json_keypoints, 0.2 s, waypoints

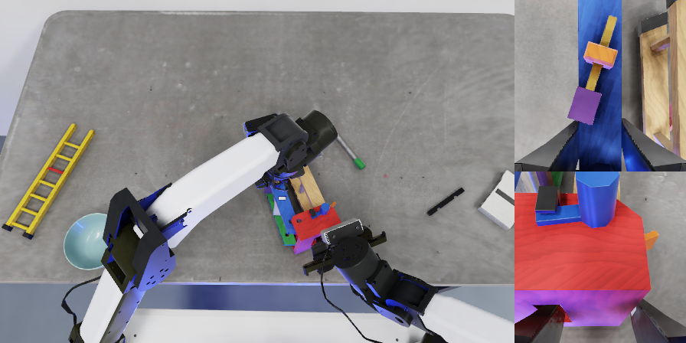R 225 -124 67, 66 27 -70, 38 -93 -1, 41. L 341 -10 110, 28 10 -96, 33 -94 0, 26. Camera 13 15 839, 41 1 -91, 2 -100 0
{"right": {"points": [145.3, -156.5, 150.3, 213.3, -95.1, 66.9, 236.4, -152.1, 66.5]}, "left": {"points": [307.8, -21.3, 224.6, 349.0, -31.3, 110.0, 333.7, 11.9, 109.9]}}

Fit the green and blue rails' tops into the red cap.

{"right": {"points": [144.9, -155.7, 149.9, 219.7, -113.8, 65.4, 227.2, -132.3, 65.2]}, "left": {"points": [308.0, -20.4, 224.6, 345.0, -18.2, 110.0, 338.2, 0.9, 110.0]}}
